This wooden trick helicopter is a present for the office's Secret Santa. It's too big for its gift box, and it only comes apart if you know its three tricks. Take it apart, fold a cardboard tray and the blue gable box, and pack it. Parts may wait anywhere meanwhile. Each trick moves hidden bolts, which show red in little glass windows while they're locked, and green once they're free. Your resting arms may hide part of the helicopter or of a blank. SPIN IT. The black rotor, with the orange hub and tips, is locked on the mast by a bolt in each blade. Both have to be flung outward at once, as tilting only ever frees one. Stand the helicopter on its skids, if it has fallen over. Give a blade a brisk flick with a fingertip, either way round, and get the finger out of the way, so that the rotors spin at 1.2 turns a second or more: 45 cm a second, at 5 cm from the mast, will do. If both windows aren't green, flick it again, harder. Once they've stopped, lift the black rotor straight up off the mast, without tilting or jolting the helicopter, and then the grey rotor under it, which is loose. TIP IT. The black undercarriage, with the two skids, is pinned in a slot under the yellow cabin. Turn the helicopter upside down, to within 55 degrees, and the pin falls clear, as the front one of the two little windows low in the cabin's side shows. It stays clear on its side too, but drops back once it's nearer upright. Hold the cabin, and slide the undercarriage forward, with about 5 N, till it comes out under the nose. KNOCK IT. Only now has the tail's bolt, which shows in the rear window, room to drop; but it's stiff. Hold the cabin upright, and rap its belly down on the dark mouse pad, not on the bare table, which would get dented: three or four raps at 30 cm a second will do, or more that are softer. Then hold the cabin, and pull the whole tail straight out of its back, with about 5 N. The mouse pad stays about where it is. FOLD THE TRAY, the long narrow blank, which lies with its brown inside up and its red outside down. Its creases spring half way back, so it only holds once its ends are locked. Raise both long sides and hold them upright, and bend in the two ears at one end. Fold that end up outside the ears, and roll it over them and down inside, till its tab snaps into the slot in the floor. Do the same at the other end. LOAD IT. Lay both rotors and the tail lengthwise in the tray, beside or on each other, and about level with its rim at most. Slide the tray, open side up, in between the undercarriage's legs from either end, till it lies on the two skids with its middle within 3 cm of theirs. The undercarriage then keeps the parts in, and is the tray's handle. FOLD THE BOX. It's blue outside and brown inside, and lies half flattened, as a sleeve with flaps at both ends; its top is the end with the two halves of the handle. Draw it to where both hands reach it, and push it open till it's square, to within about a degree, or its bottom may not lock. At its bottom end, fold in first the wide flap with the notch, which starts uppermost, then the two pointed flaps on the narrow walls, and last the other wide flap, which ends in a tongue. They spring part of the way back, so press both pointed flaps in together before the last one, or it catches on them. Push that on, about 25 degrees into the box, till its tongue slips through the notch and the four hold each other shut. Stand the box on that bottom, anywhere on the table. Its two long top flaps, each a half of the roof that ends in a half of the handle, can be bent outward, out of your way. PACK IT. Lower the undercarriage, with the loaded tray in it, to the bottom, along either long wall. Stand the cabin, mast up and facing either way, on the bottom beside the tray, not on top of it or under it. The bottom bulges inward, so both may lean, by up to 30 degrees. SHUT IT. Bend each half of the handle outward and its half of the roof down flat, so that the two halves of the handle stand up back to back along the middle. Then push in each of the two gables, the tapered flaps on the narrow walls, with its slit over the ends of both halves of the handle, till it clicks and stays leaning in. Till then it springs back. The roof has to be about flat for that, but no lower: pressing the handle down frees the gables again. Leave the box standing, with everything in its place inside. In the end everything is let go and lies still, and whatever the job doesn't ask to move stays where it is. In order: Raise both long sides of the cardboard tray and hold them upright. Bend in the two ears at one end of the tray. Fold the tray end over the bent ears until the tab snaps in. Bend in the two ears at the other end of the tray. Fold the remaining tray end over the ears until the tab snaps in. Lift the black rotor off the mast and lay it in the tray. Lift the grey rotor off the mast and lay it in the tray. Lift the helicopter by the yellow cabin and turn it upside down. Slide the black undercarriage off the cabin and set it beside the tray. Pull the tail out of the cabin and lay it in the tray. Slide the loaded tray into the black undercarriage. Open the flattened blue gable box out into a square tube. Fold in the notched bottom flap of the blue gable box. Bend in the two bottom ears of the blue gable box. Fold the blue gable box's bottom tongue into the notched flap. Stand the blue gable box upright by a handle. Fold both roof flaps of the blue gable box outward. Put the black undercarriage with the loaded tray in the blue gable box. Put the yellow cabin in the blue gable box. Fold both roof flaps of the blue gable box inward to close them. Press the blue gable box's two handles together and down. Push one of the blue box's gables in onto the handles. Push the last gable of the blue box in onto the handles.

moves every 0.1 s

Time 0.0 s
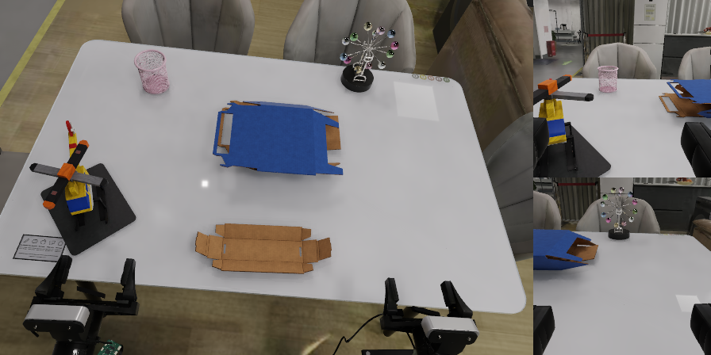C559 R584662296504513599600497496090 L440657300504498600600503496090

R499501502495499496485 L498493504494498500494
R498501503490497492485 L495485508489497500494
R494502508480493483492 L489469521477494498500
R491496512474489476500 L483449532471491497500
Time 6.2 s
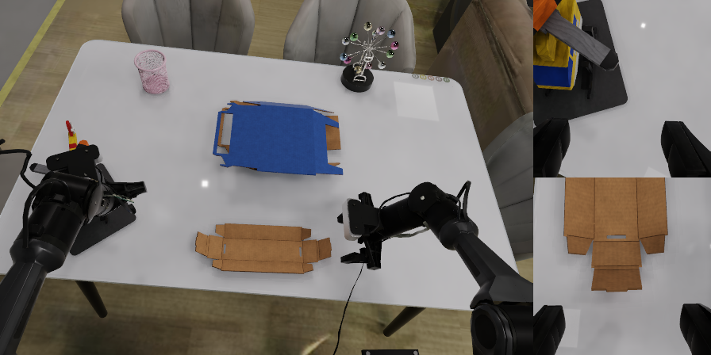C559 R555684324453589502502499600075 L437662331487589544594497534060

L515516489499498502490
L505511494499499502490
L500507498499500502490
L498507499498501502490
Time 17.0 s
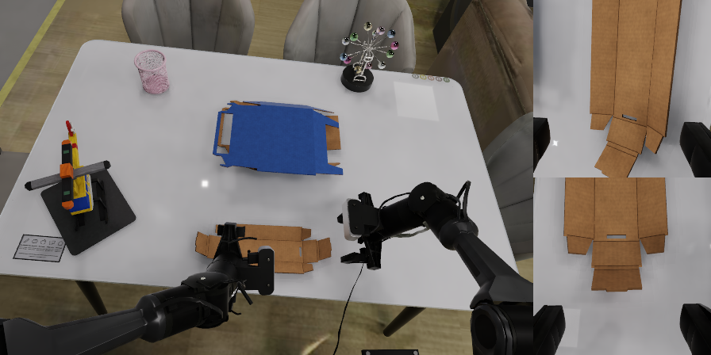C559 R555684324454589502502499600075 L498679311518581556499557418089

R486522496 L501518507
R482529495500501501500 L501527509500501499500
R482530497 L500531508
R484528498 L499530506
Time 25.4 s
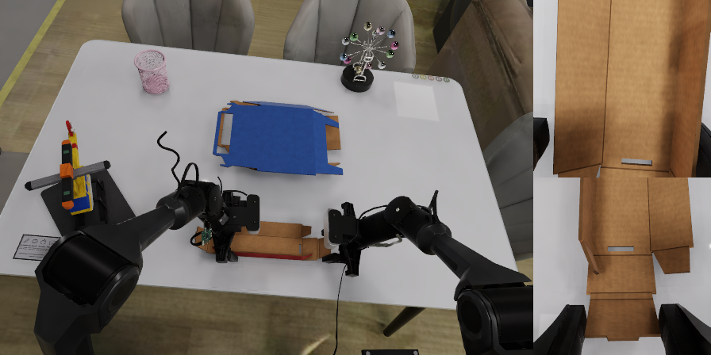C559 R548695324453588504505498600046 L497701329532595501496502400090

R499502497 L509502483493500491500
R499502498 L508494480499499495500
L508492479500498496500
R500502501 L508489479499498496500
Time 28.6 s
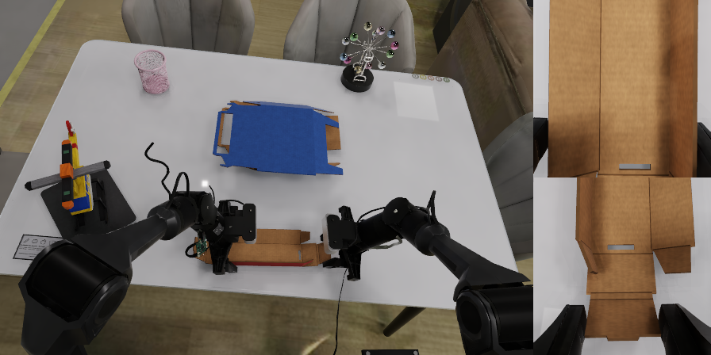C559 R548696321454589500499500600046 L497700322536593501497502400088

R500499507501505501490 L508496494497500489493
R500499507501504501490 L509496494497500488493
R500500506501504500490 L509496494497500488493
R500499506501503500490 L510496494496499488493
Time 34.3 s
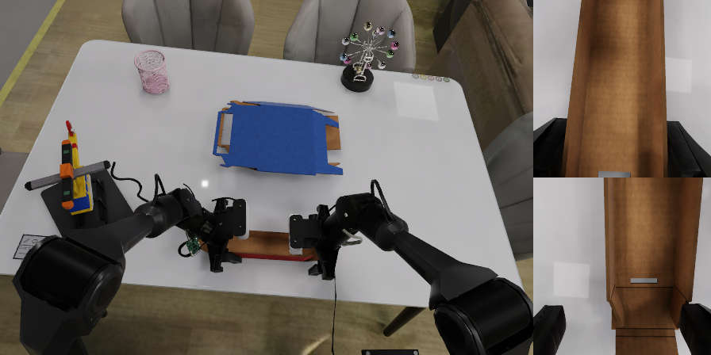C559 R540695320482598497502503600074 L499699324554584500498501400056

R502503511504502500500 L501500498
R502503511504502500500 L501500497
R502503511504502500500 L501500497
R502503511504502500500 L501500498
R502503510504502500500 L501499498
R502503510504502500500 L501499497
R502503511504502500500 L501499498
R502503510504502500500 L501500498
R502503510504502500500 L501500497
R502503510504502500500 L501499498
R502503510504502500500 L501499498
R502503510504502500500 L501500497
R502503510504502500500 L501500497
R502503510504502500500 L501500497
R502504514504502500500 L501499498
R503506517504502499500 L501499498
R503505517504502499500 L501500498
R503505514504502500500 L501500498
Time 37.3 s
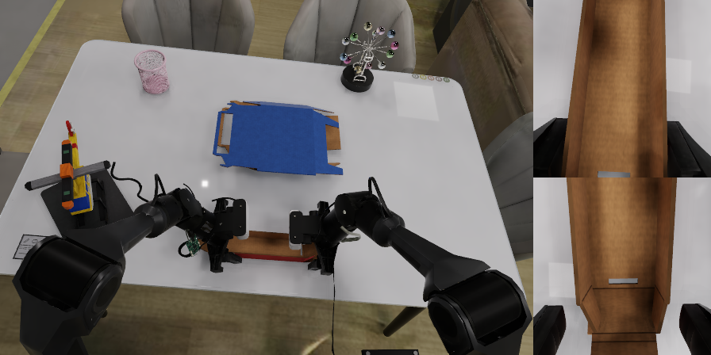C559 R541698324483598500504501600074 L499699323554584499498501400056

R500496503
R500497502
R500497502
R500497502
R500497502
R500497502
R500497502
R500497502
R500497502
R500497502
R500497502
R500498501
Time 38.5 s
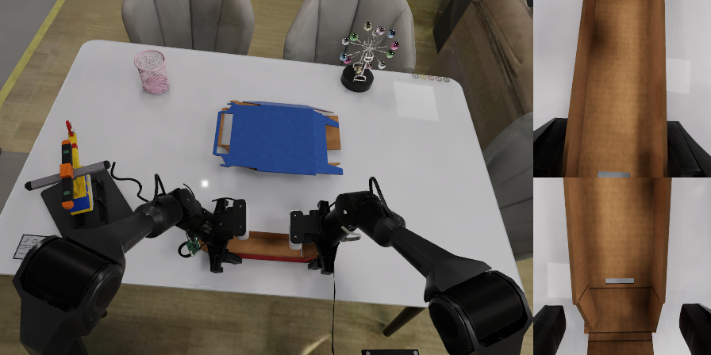C559 R541698324482598500503500600074 L499699323554584499498500400056

hold
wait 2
R500500500500500500492
R500501499500499500492
R500502498500499499485
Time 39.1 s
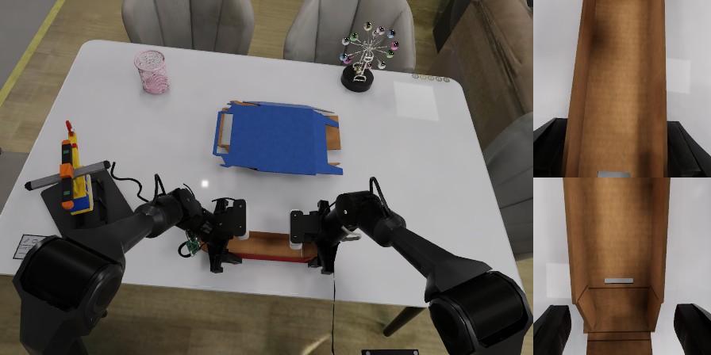C559 R541697324482598501503500600064 L499699323554584499498500400056

R500502497500499499485
R500502497500499500485
R500502497499500500485
R500502498500500500485
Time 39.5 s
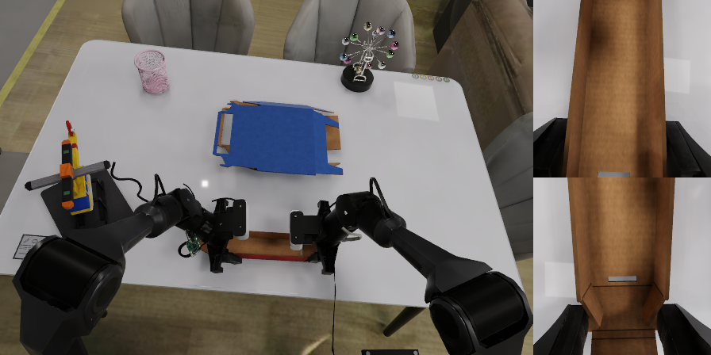C559 R541698324483598501502499600041 L499699323554584499498500400056

R499501498499500500485
R499501498499500500485
R499501498499500500485
R493501498500500500485
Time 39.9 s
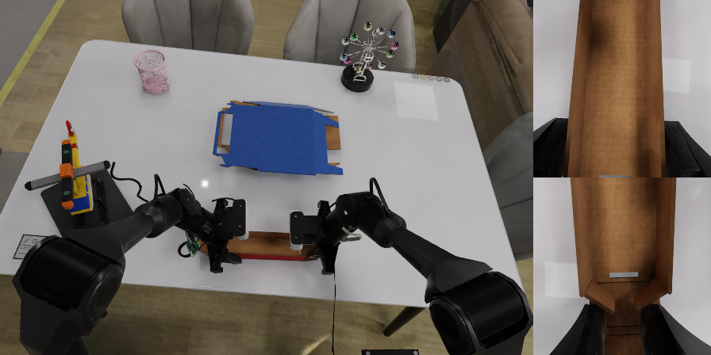C559 R541698324483598501502499600018 L499699323554584499498500400056

R487501498500500500487
R488501498499501500490
R491501499499500500492
R500486500499500504495
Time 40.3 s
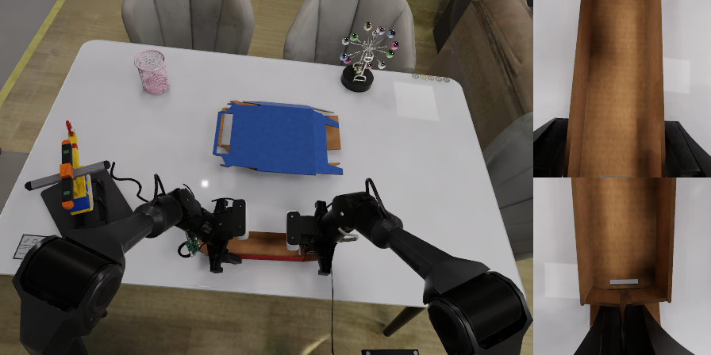C559 R539697324483598501503499600000 L499699323554584499498500400056

R508471500499500508500
R524468500500500515500
R538472500500500521500
R546488498499499522500
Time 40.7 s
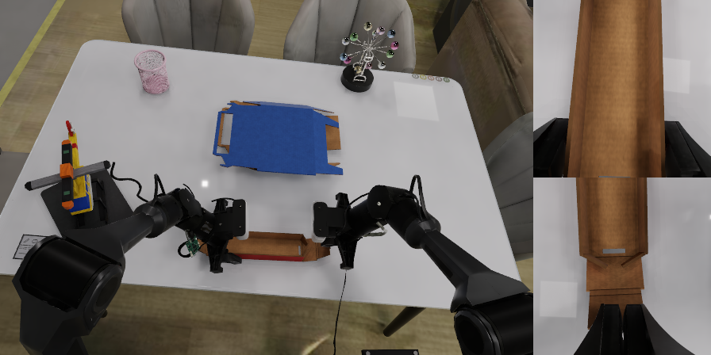C559 R549688325468595504504497600000 L499699323554584499498500400056

R546500495497498521500
R527517494497498515500
R508531494497498509500
R488537493496499505500
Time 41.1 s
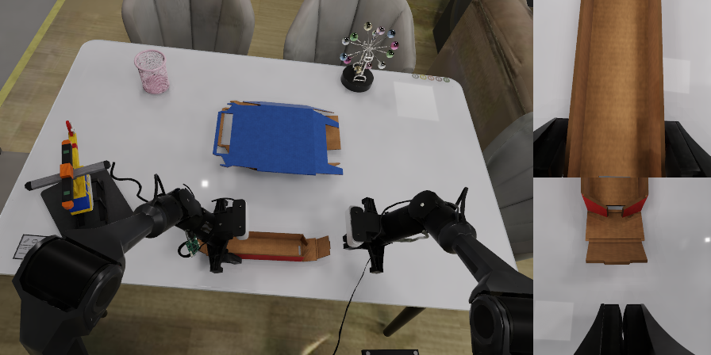C559 R560692325456590505502495600000 L499699323554584499498500400056

R478536495496501504500
R473526495496501504500
R472519494495501504500
R466512493495501503500
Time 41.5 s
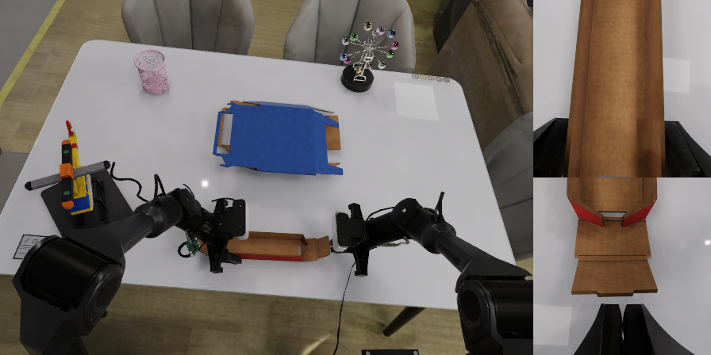C559 R553700326456589506502494600000 L499699323554584499498500400056

R460507492495501503500
R463502492495501503500
R470498493495502503500
R476496495495502503500
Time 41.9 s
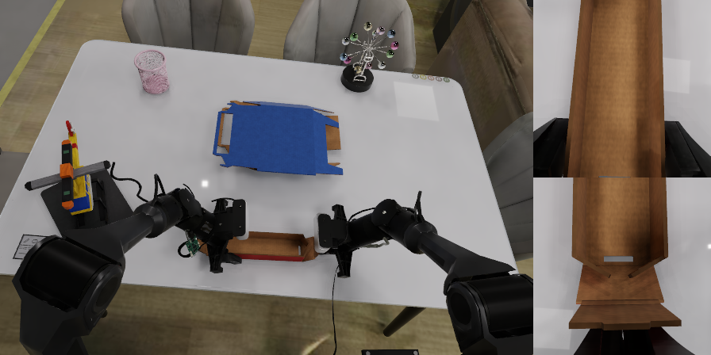C559 R545700325455589504502496600000 L499699323554584499498500400056

R478494496496502503500
R483496496496501502500
R487497496497500502500
R499495497492510498500
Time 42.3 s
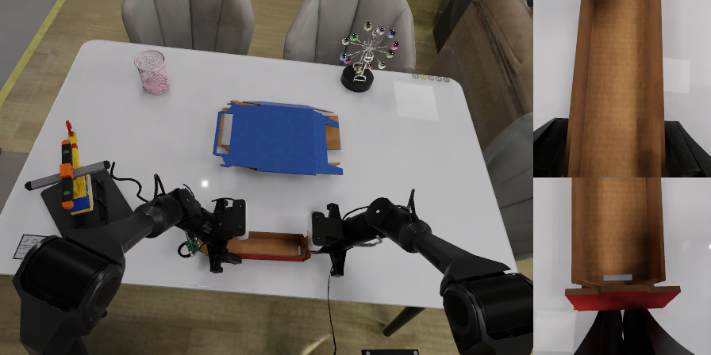C559 R542699325455589504503497600000 L499699323554584499498500400056

R510492497488520495500
R510491496484530493500
R506491495484535493500
R503492496484538494500
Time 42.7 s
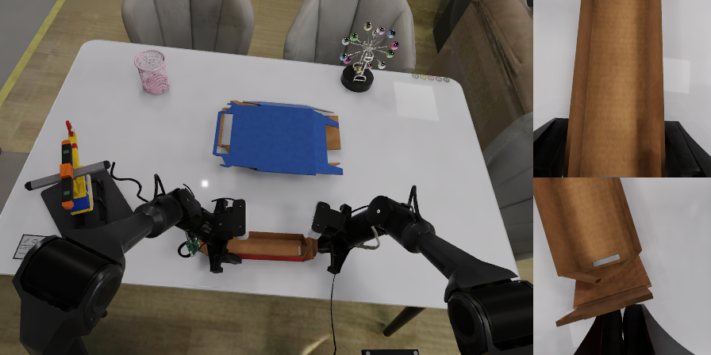C559 R546697325464593505535508593000 L499699323554584499498500400056

R501492496485539494500
R501492497485539494500
R501492497486539493500
R501492498486539493500
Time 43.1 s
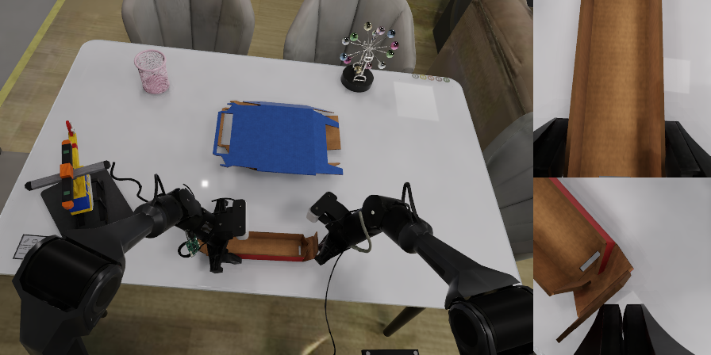C559 R548695324473596505572517568000 L499699323554584499498500400056

R501492498486539493500
R497492498488540492500
R493493498490541491500
R489495498492542491500
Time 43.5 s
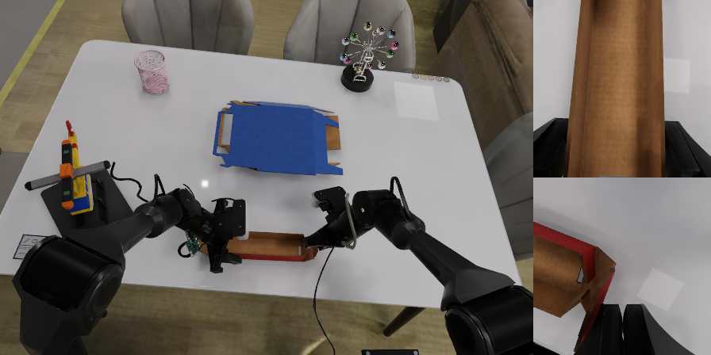C559 R547693324483599503595515528000 L499699323554584499498500400056

R489495499492542490500
R490498499495529493500
R492501499497515496500
R495503499498504498500
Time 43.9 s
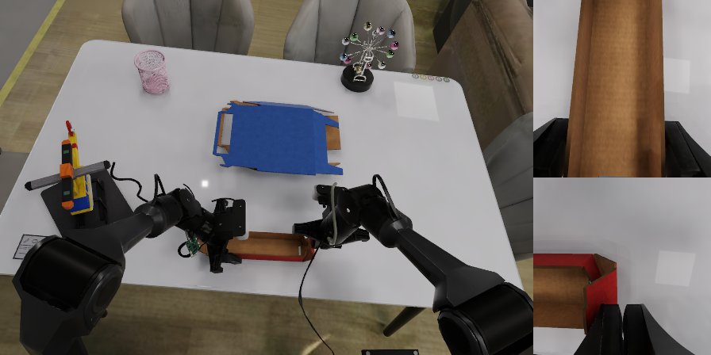C559 R545691323490599501599510497000 L499699323554584499498500400056

R497503500
R498503500
R498502500
R498502500
R498502500
R498502500
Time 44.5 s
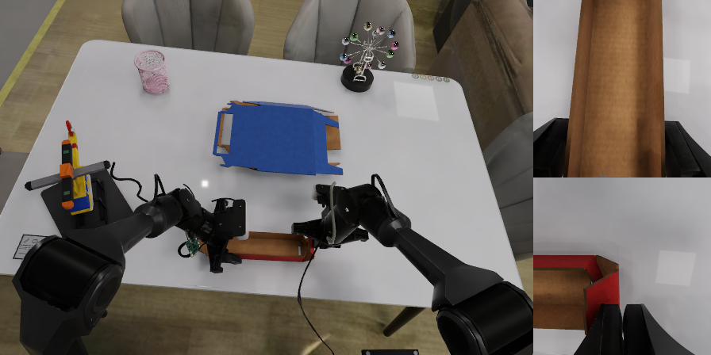C559 R545691323490599502599510497000 L499699323554584499498500400056

R498502500
R498502500
R499502500
hold
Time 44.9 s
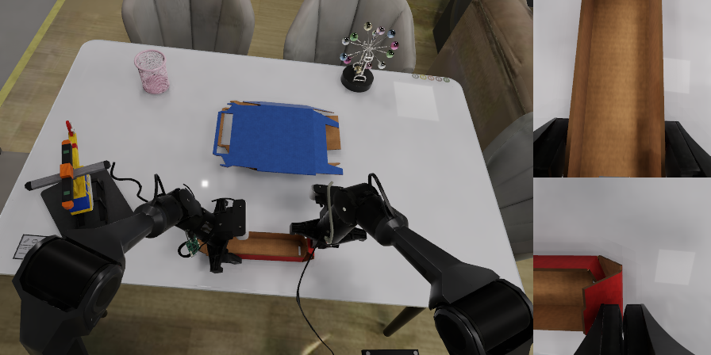C559 R544692323490600501599510497000 L499699323554584499498500400056

hold
R501501500500500499536
R501501500500500498536
R500501500500500498525
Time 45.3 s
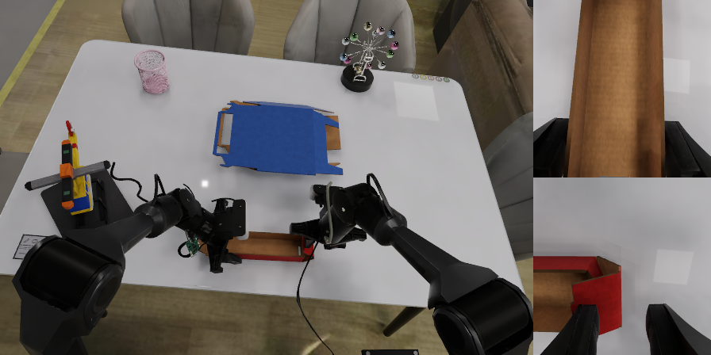C559 R544692324491600501600509497032 L499699323554584499498500400056

R500501500500500498506
R494502500
R489504499
R487511499
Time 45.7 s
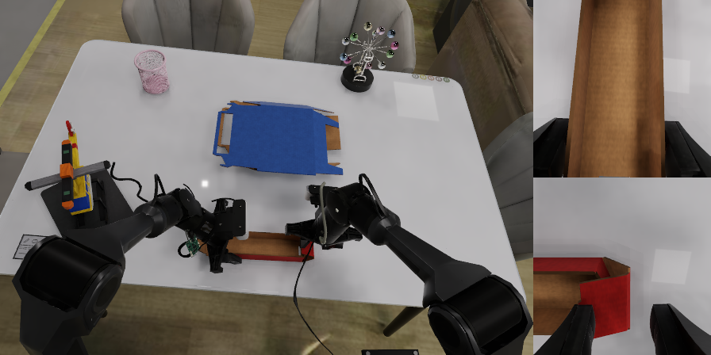C559 R542692324493600501600507497035 L499699323554584499498500400056

R488517500500500498500
R493519501
R496518502501501497500
R499519502501501497500
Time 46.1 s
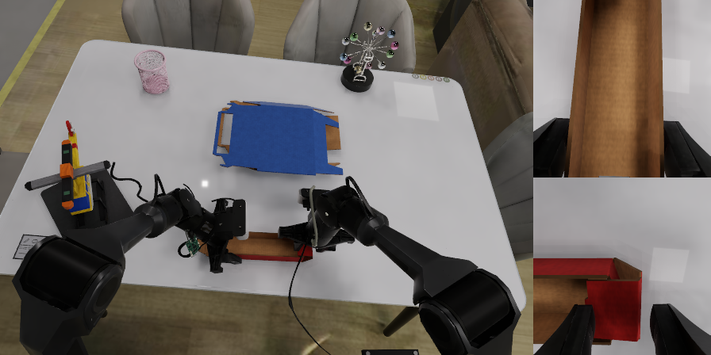C559 R539695323495600500600505497035 L499699323554584499498500400056

R499524502501501496500
R500523502
R501521502
R505518501
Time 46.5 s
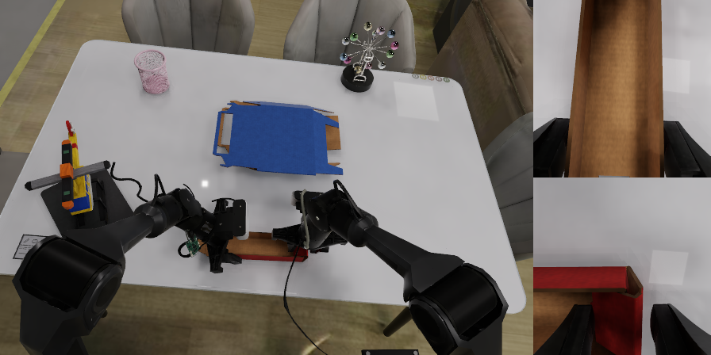C559 R537700323496600501600504497035 L499699323554584499498500400056

R509511499
R508505499
R507503499
R507503499
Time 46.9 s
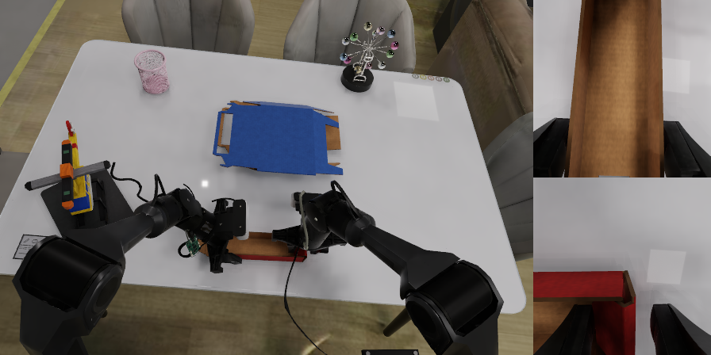C559 R537701324497600501600503497035 L499699323554584499498500400056

R507503499
R507503499
R506502499
R505501499
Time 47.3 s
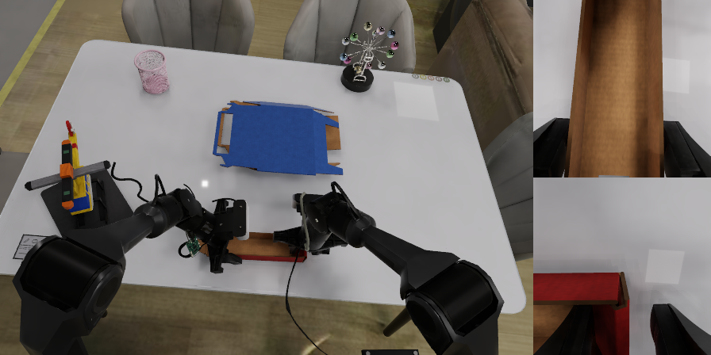C559 R538702323498600500600502497035 L499699323554584499497500400056

R503500500
R502500500
R502499500
R502499500
R502499500
R502499501
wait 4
R500499501500500500495
R499500500500500499495
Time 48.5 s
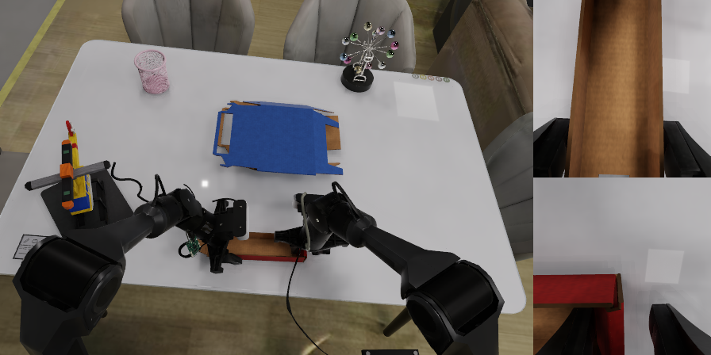C559 R539702323498600500600502497034 L499699323554584499497500400056

R498500500500499499490
R497500500500499499490
R496500500500499499490
R495500500500500498490
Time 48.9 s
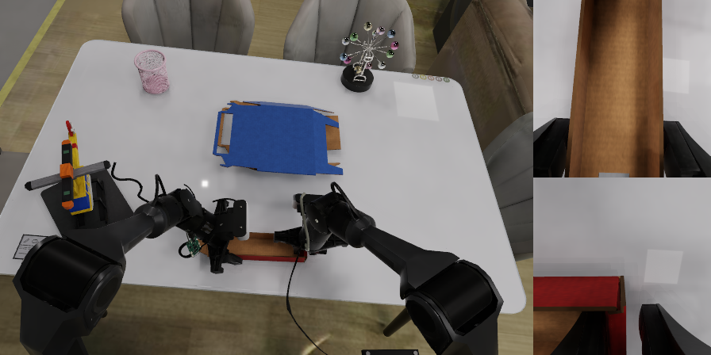C559 R538702323499600501600501497018 L499699323554584499497500400056

R496500501500500498490
R497500501500500498492
R498499500500499498493
R498499500500499498495
